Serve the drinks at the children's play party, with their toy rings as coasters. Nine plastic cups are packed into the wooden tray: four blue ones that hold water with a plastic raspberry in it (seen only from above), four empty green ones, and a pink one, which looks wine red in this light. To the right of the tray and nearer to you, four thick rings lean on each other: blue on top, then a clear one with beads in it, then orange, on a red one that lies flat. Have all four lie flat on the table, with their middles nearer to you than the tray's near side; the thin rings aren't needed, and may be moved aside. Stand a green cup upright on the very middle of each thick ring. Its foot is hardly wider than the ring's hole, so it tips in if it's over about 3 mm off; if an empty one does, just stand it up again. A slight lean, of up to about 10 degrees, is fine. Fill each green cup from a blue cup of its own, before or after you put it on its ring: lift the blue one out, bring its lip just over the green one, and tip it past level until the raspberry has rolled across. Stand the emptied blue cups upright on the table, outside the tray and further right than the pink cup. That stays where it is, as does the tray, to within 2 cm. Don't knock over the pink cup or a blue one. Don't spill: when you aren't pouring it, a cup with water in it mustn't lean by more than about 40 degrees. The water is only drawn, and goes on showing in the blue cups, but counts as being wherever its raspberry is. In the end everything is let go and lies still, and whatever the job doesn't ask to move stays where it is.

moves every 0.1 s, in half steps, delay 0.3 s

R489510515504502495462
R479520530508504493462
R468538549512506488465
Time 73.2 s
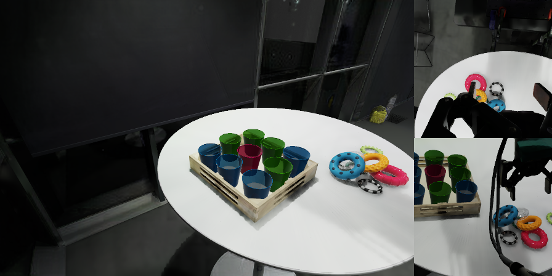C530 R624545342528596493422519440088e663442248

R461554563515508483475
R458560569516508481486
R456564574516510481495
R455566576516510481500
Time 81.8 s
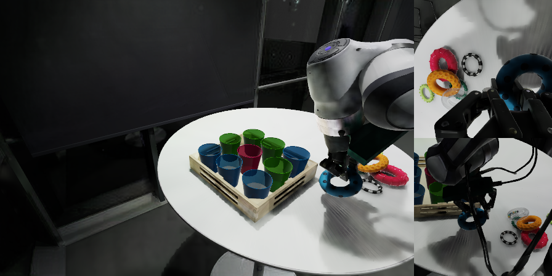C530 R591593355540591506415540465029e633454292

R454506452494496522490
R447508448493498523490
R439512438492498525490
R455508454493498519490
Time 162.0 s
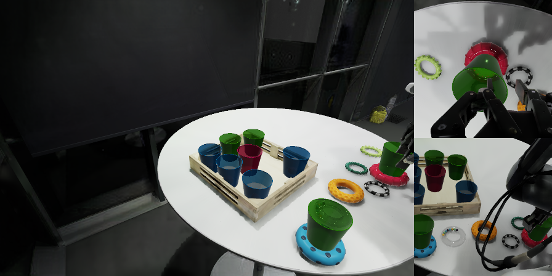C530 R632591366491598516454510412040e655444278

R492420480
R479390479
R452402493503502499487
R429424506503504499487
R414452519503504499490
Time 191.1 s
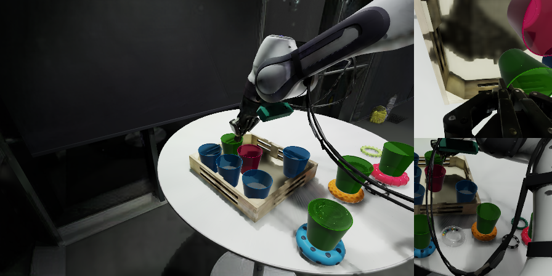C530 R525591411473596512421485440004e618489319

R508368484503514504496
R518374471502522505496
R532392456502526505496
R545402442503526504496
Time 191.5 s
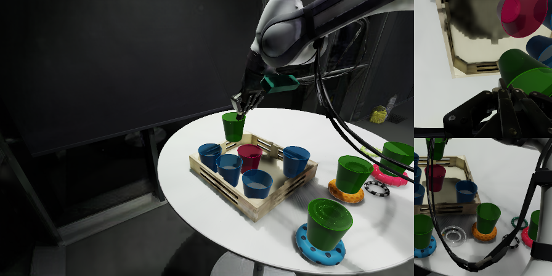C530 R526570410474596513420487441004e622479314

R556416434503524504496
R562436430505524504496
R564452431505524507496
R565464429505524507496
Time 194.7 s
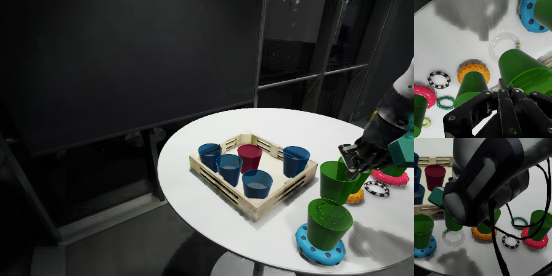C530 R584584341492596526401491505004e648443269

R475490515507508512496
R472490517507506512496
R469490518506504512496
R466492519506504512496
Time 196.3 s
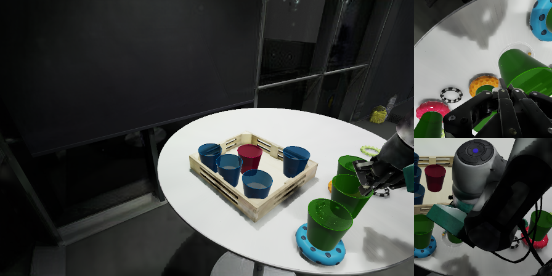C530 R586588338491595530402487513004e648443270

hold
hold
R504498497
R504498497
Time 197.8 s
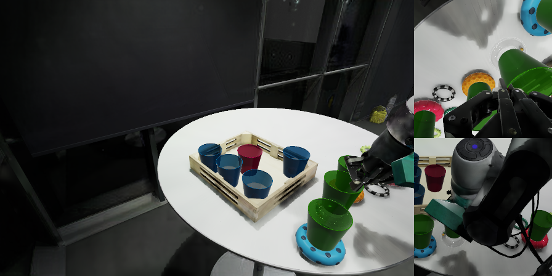C530 R584588339490595530402485514004e647444272

R500518504
R499516506
R498514508
R496512509
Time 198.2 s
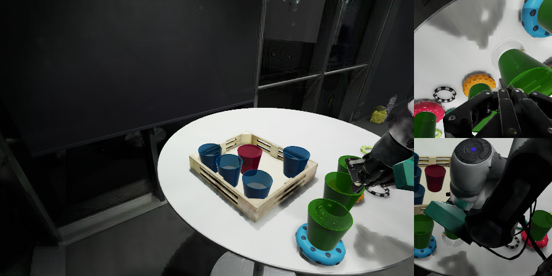C530 R584589338490595530402486514004e647444273

R495510511
R494510513
R494508513
R496508513
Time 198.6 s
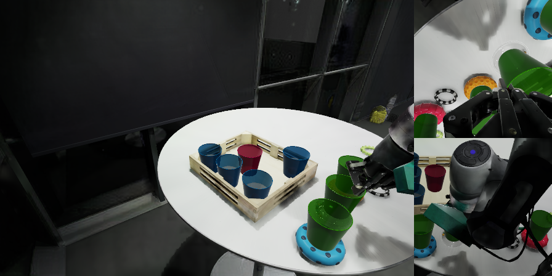C530 R585590338491595530402486514004e647444273

R497508512
R497508512
R496508509
R497506505
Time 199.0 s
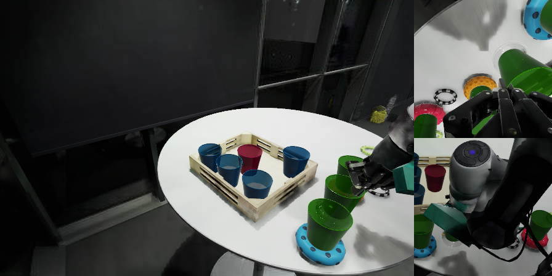C530 R585590338491595530402486514004e647444274

R496504503499498502536
R498502499499500502536
R501500498500500500534
R501498498500500500525
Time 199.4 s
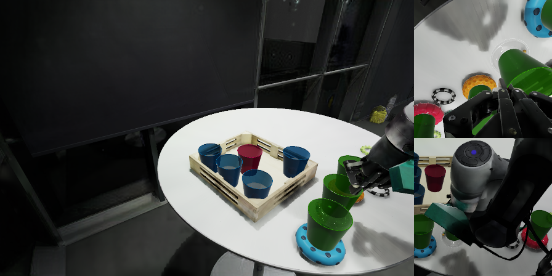C530 R584591340490595530402485513006e646445276

R498496499500500500515
R498496499500500500506
hold
hold
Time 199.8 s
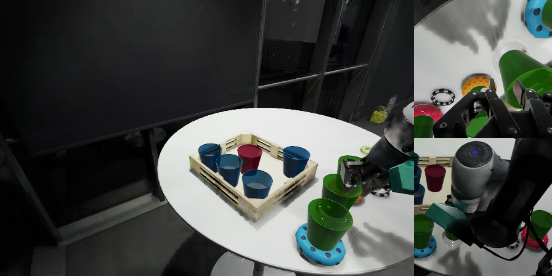C530 R584592340490595530402485513041e646445276

hold
hold
hold
hold
hold
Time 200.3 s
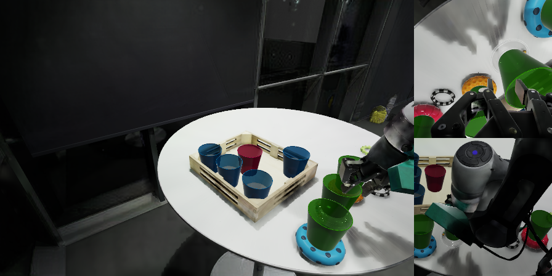C530 R584591340490595530402485514040e646445276

hold
hold
R503498499
R503498499
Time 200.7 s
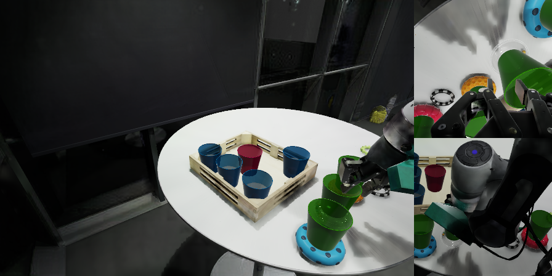C530 R584591340490595529402485514040e646445276

R503498499
R503498499
R504500497
R505500498
R505500498
R504500500
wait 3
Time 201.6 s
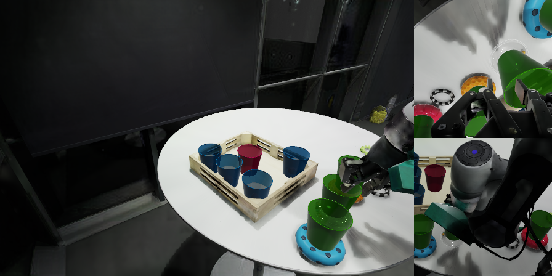C530 R584591339490595530402485513040e646444275

hold
R507480495
R511462487
R509422482505500494500
R509390482511498485500
R488392503515498483487
R466408524515498483487
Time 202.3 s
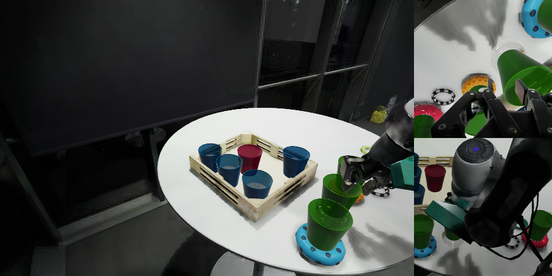C530 R584588339490595528402485514040e648443270

R455434543514498485490
R443468564510500485500
R432492576508500484500
R423510583508502484500
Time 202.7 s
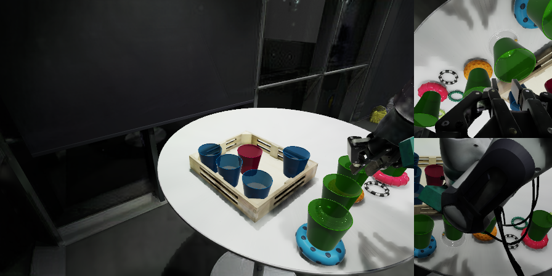C530 R582573340497593536401492512027e652442259

R417528589507502486500
R414538592507504486500
R413544594507504486500
R413548594507504486500
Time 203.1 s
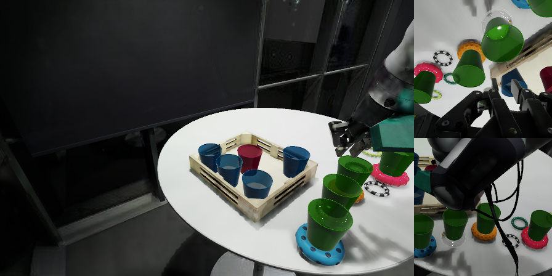C530 R575569349504591541401499511027e648443265

R416548588507504486500
R424546581508504488500
R432542572508504488500
R444540562509502491500
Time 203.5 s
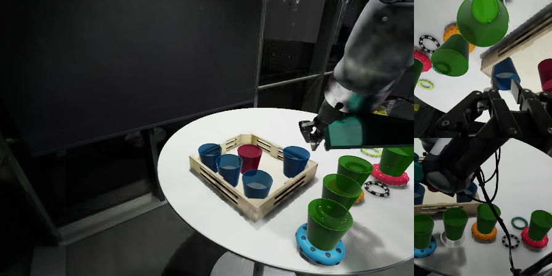C530 R566572360511589544401506511027e639446277

R454536555508502493500
R463534549507502495500
R470530543507504495500
R475528539507504495500
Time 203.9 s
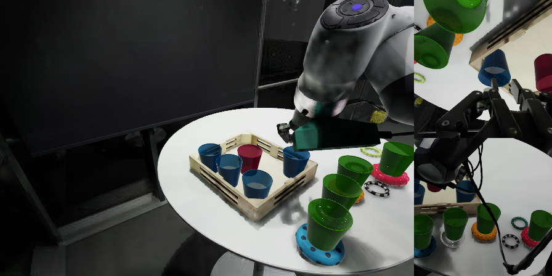C530 R559576367515588546401511511027e633451286

R475526534507504495500
R475526534506502496500
R476526533506502496500
R478524532506502496500
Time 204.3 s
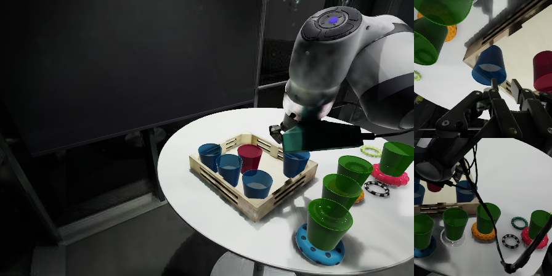C530 R557578371517587547402513512027e629454289

R483522527506504496500
R485520522505504498500
R487518518505502498500
R490516517
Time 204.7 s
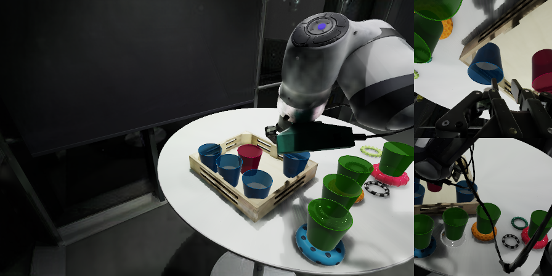C530 R556579373518586547402514512027e628455291

R490516517
R489516515
R491512509
R495508506
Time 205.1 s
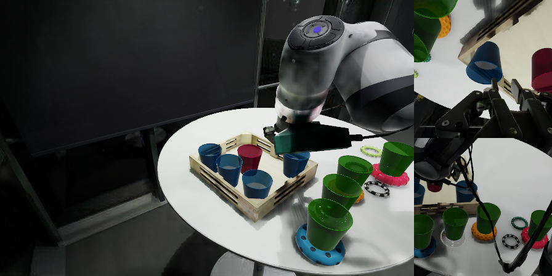C530 R555580374518586549402514512027e627457292

hold
R502496501
R503494499
R504494497
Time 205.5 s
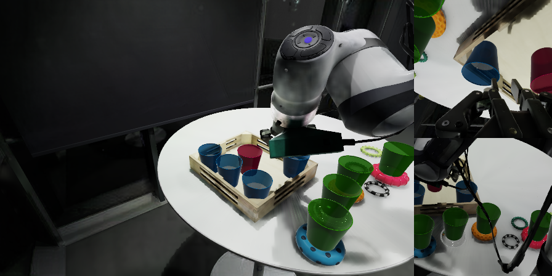C530 R554582375519585549402514513027e625458293

R504496497
R504496497
R504496497
R504496497
R504496497
R504496497
R505520513
R508546530
R508562539
R505574540
R497578539
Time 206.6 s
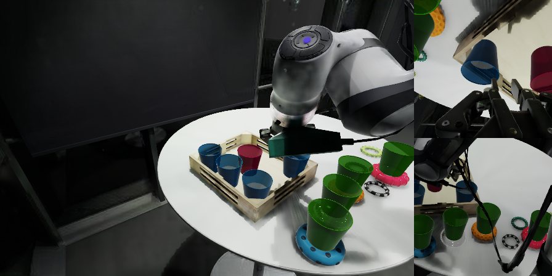C530 R555582377519584550402515513027e624459294

R492566530
R490552522497500505500
R485534513499500506500
R482524509499500506500
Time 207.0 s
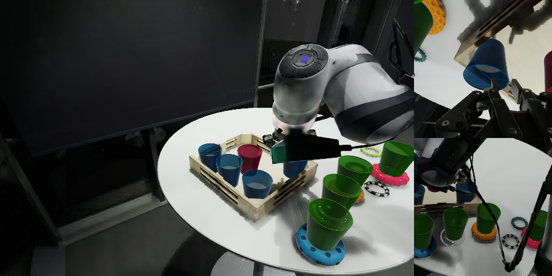C530 R558590381521584550402517513027e623462297

R483518507499498506500
R483516507499498506500
R483516507499498506500
R484518506497498505500
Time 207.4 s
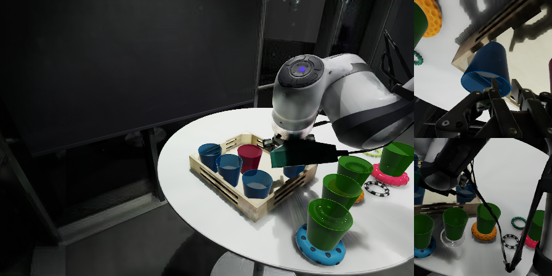C530 R559592382522584550402517514027e622464299

R488516507497500505473
R493514505498500504473
R496508505499500502476
R498504504499500502486
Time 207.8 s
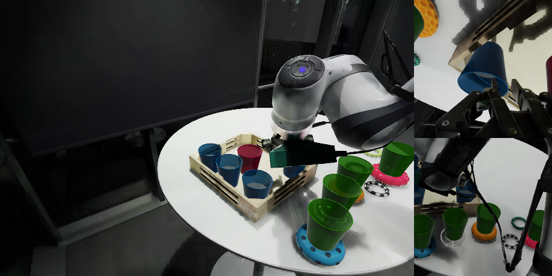C530 R557593382520585550402515513024e621464300

R500500500500500500495
R501500498500500500495
R501500498500500500495
hold
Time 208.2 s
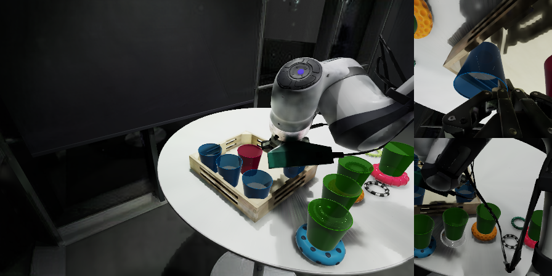C530 R557594383519585549402514513006e621465300

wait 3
R502486496
R503470495
R506442492
R508412488
R511376485
R518352482
R524378478498500495495
R527416475497500492495
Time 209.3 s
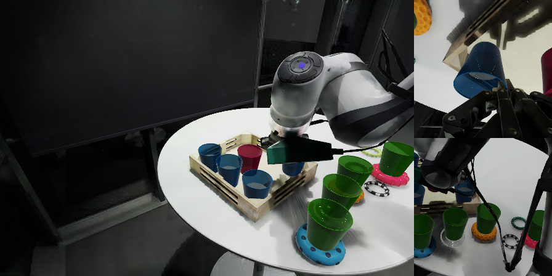C530 R555588384517585550402512514006e623463298

R528456474497498492495
R525482475495498491495
R524490478495500493495
R519486483495500493495
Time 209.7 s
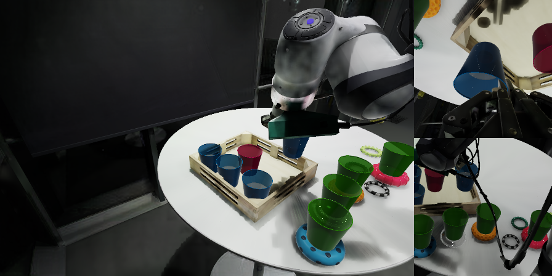C530 R555574384516584551402511514006e627458294

R516482485
R511480490
R507486495
R504494497
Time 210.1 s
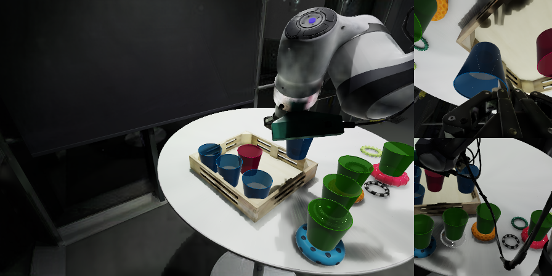C530 R557575382519585549402514513006e628457293

hold
R499504502
R499506502
R496504503
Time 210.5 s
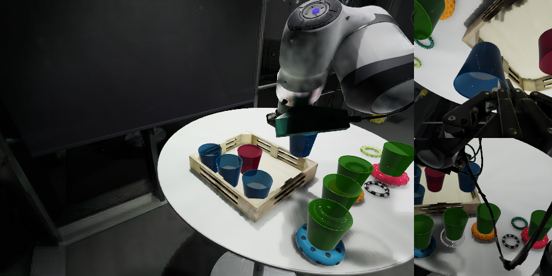C530 R558572381519585549402515513006e629455291

R496504503
R495504502
R495504502
R495504502
R495504502
R496504503
R503482499497494501495
R511462496494490499495
R544436486487480498495
R577414479483472499495
R599416470483470499495
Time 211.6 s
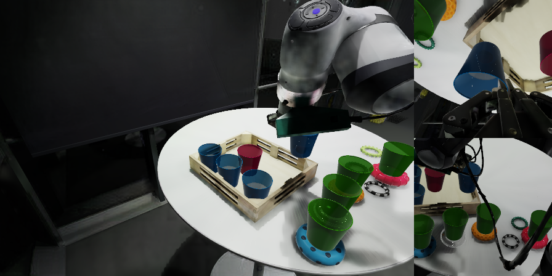C530 R558573381519586548402516512006e630454290

R610426464485472499495
R609442457486474498495
R578462462491480500495
R574470462491480500495
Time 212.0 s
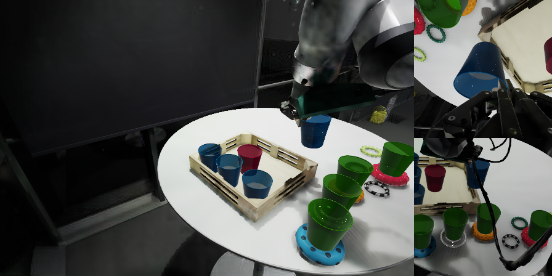C530 R569562380515590541402518498006e637449285

R577476464491478500495
R590474465489476499495
R574476475493482501495
R577476477493482501495
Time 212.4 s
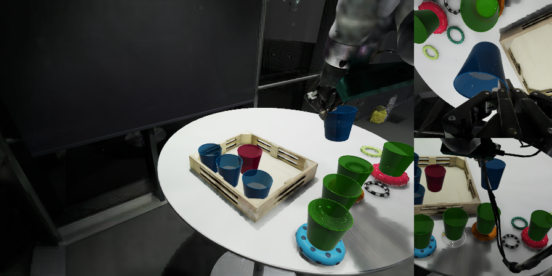C530 R580558375513593535403519486006e645445275

R581478474493482501495
R592478471491478500495
R575480478495484502495
R577482477493482501495
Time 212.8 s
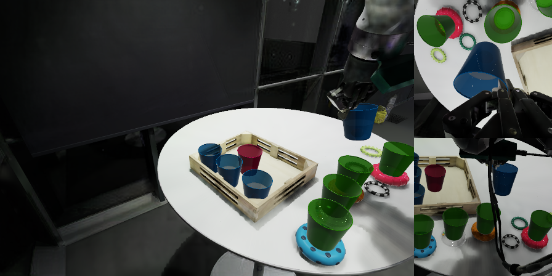C530 R591557372512595529405519476006e650443268

R581484474493482501495
R593486472489478499495
R576488476493484501495
R579490474491484500495
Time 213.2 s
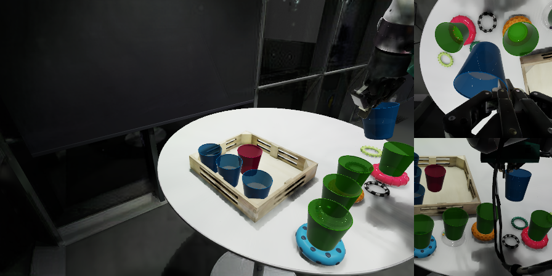C530 R602556369510597524408518466006e654442262

R583492471489482499495
R593496467487480498495
R575494474492486498495
R576500472492484498495
